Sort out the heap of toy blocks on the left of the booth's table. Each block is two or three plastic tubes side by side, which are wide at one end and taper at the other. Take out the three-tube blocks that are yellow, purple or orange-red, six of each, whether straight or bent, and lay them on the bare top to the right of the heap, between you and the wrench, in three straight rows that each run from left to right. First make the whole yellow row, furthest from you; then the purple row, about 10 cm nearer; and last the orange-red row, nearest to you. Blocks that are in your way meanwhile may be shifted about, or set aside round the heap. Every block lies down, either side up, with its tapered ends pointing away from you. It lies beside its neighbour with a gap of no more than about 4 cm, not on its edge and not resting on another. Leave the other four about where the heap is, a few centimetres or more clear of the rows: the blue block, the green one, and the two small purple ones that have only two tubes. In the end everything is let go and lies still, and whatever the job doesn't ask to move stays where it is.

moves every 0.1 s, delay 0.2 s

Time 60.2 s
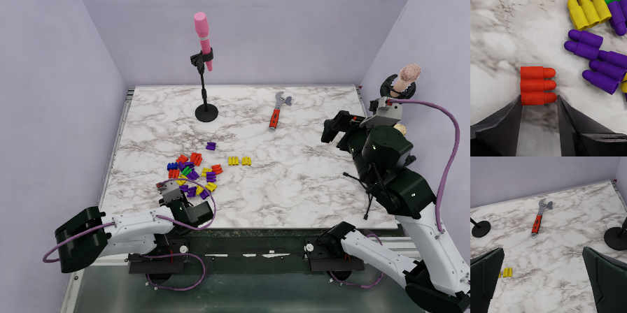C560 R572636358504515599598518494087 L444732335462559571589502546036

hold
hold
hold
hold
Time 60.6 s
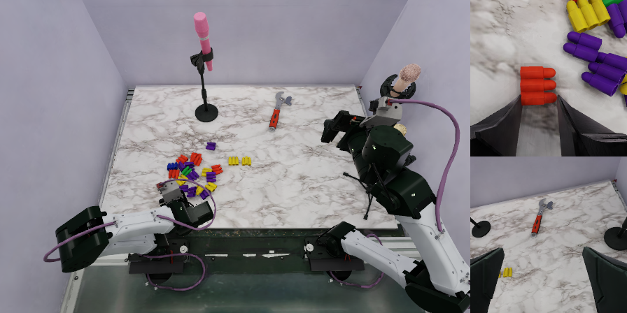C560 R572636358504515599598518494087 L444732335462559572589502546036

hold
hold
hold
hold
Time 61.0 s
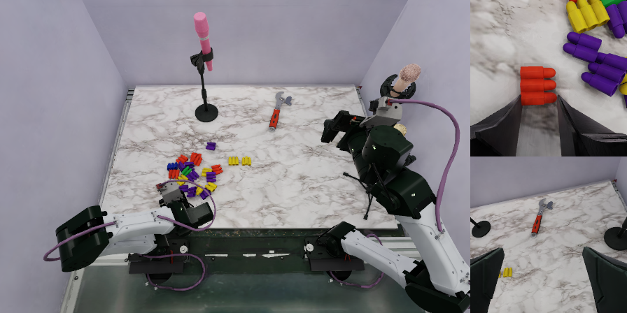C560 R572636358504515599598518494087 L444732335462558572589501546036

L500500500500500500517
L500500500500500500517
L500500500500500500515
L500499500
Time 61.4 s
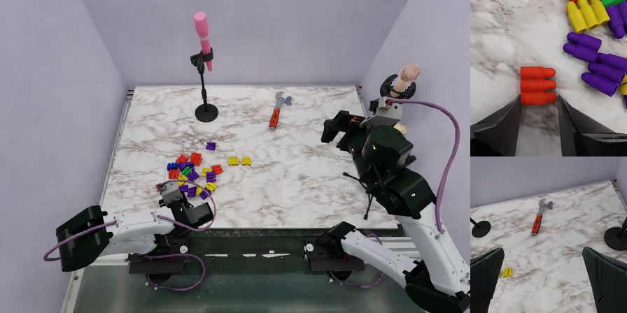C560 R572636358504515599598518494087 L444732335462558572589501546050

L502491500
L504484500
L506472497
L510461496499499498500
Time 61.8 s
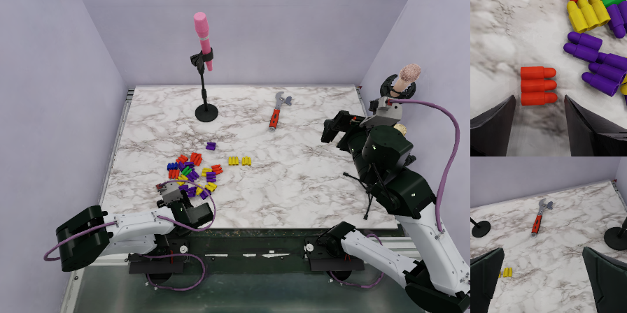C560 R572636358504515599598518494087 L444732335462558572589502546051

L514461499496496492495
L513468503491493487495
L513478506487490484500
L515485508485491482500
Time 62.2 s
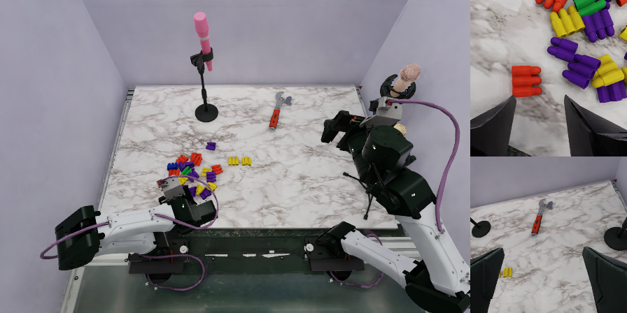C560 R572636358504515599598518494087 L450721336465560572588494547047

L521489510484493481500
L526491512484494480500
L529492515485494480500
L531492515487495480500
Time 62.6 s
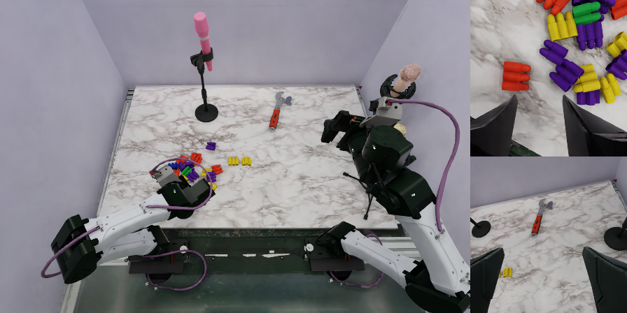C560 R572636358504515599598518494087 L452718340466574558578488561047

L528493513489496482500
L525495511491497484500
L521497510493498486500
L519497510495499488500
